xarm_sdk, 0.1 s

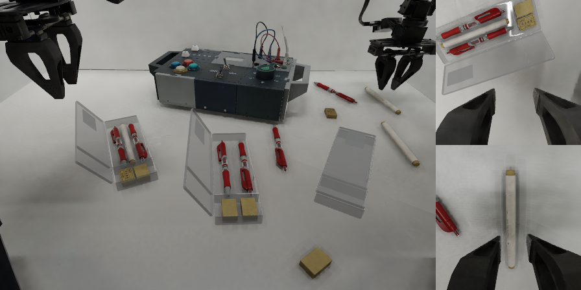R 511 -421 46, 0 0 -100, 7 -100 0, 28. L 247 231 173, 1 0 -100, -100 -4 -1, 40. Camera -104 13 312, 81 0 -59, -1 -100 0
right.set_servo_cartesian([511.0, -421.4, 46.1, 180.0, 0.0, 3.8])
right.set_gripper_position(348)
left.set_servo_cartesian([247.3, 230.8, 172.5, -179.5, -0.1, -87.9])
left.set_gripper_position(492)

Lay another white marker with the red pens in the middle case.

right.set_servo_cartesian([511.4, -420.5, 32.8, 180.0, 0.1, 4.2])
right.set_gripper_position(343)
left.set_servo_cartesian([247.4, 230.7, 172.6, -179.5, 0.0, -88.0])
left.set_gripper_position(489)
